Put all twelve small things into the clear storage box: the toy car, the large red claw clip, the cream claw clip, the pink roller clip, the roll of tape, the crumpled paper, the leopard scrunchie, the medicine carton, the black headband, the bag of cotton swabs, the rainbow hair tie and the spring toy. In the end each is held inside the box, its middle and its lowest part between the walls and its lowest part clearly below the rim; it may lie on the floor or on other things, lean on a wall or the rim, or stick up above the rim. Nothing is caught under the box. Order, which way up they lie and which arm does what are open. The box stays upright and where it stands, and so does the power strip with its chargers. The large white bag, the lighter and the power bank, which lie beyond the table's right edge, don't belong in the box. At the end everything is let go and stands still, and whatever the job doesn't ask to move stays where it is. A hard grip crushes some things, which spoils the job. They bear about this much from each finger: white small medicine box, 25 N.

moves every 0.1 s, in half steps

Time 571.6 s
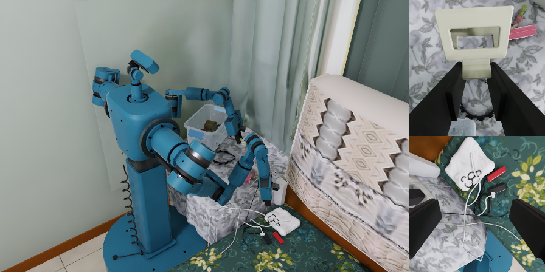C534 R578788550520597514491516402073e525779545 L554791666531594487462500408023e459733693

L506482532507502498490e499500502
L509466562514504495490e500500503
L510452587518504493490e499500504
L502446611521504495490e498502506
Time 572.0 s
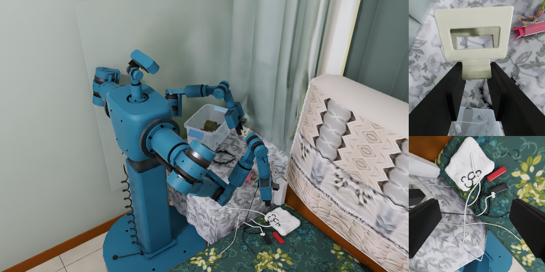C534 R578788550520597514491516402073e525779545 L556783682534594497459512410023e459734694

L492444628523502499490e499502504
L476450637523500502490e499504504
L458460638521500508490e496506505
L439472632518498513490e498506503
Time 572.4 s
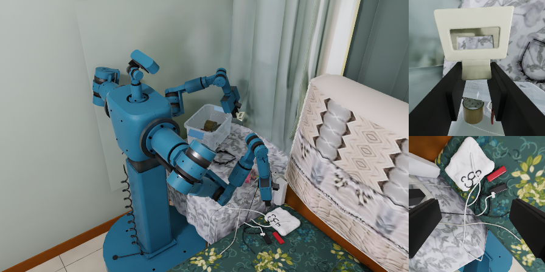C534 R578788550520597514491516402073e525779545 L548773712530594514457526414023e459734695

L427482618512496517490e499508502
L422494599508496519490e500508500
L423502577506498519490e500508500
L431508556501498518490e500506500
